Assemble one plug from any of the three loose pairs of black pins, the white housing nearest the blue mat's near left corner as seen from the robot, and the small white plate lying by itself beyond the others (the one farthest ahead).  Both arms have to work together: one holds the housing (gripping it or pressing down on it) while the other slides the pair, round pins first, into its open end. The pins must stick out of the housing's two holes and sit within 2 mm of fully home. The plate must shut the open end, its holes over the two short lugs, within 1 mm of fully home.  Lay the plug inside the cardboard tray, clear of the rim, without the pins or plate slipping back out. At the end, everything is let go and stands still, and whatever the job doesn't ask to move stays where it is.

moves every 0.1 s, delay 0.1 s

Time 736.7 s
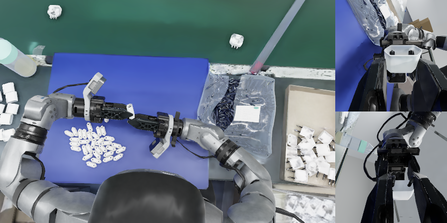C578 R473648275404477513514414450022e550642239 L477647279598518495513414450033e423624242

R501503497
R500503497
R500503497
R500502498
R500502498
R500501498
R500501499500499500490 L500500501501500500514
L500500501501500500514
L500500501501500500513
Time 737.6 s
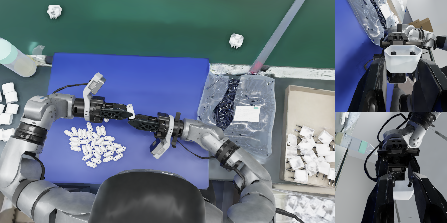C578 R473649274403477512515414451021e550642239 L477647280598518495513415449038e423624242

R500499504 L501500498
R500499504 L501499498
R500499503 L501499498
R501499503
R500499502
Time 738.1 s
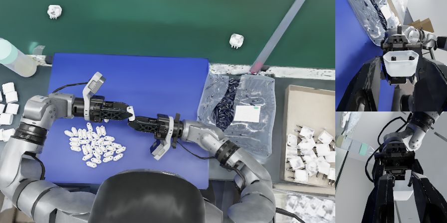C578 R473649274403477511514414451021e550642239 L477647280598518495513415449046e422624242

hold
R502500501495500500490 L494500499
R503500501489499499490 L488500498
R506499502475498499490 L472502496501501502500
R508499503464497498490 L459505494501502505500
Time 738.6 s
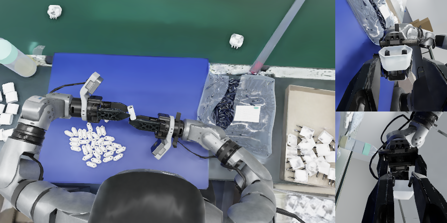C578 R474650275403480513513410458021e551642239 L475647279598517495512415449046e422623242

R511498503453496498490 L462514496507508516500
R512497503446496499490 L472522499512514525500
R513495503443496499490 L481526501516519532500
R513495504442496500490 L482529501517520535500
R514495505442496499490 L484530500517521536500
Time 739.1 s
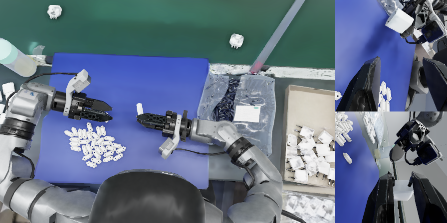C578 R479652277402499518506404528021e555639240 L462652280587546484524430432046e421617244

R514497504441496499490 L484530502517520536500
R514498504440497499490 L483529503518520536500
R513498503439497499490 L482528504518520536500
R511498502445497499490 L482527504518520536500
R511499502450497498490 L483526505519520536500
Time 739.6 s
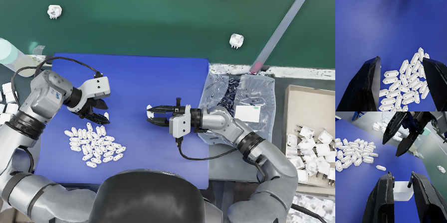C578 R486652279401516507500458591021e560633243 L457662281547586481526466410046e422614247

R508499501463498499490 L485523505517518533500
R506499501473499500490 L487520505515516529500
R503498501486500501490 L489515504511511521500
R503498502494501500490 L491511503508508515500
R502498503 L494506503505504509500
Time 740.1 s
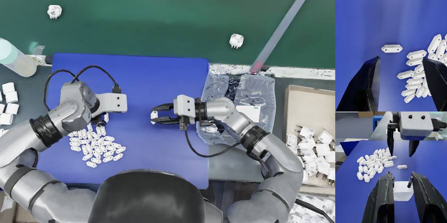C578 R488652278402518496496501600021e562630245 L452670282507600495510494401046e424614251

R501498503 L497503504503503505500
R500497502 L499501503502501502500
R501497502 L499500503
R501498502 L499500503
R501498502 L499500503
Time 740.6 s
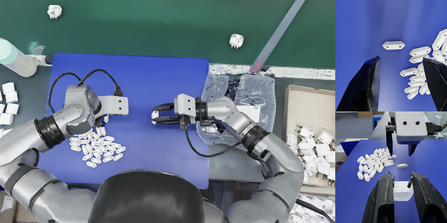C578 R488653279402518497497502600021e562629245 L451671282501600497508497400046e424614251

R500498501 L499500503
hold
hold
hold
hold
